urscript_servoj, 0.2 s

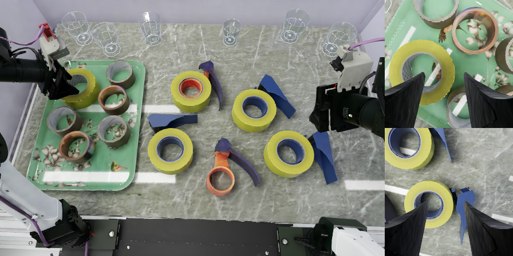R joints -3 63 55 -42 -12 -13, 281 -291 185, 64 18 -75, 27 -96 0, 50. L joints 23 109 84 -54 48 76, 397 372 120, 42 -62 -66, -83 -56 -1, 55. Camera -1 2 731, 40 3 -92, 3 -100 -2
servoj([-0.0523, 1.1003, 0.9666, -0.7374, -0.2074, -0.2326]) # right
rq_move(106) # right
servoj([0.4076, 1.9102, 1.4710, -0.9352, 0.8404, 1.3219]) # left
rq_move(94) # left

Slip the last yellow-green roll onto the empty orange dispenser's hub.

rq_move(107) # right
servoj([0.3901, 1.9507, 1.4994, -0.9779, 0.8032, 1.3444]) # left
rq_move(95) # left
